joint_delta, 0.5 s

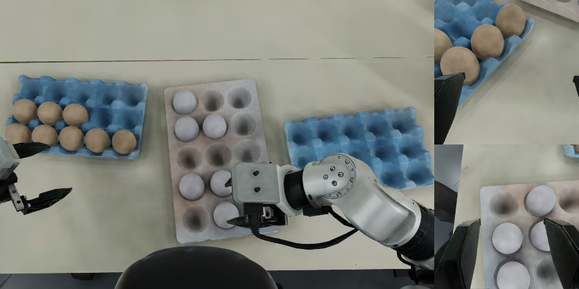R joints -50 -56 19 -42 45 62 52, 199 -24 129, -1 74 -67, 100 4 2, 48. L joints -16 95 -35 19 -72 -17 -64, 258 258 85, 44 -73 -52, -84 -55 5, 81. Camera 65 -3 725, 35 0 -94, 1 -100 0

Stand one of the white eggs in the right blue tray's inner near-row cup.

R384631581509695795173499 L858802299150264001848501
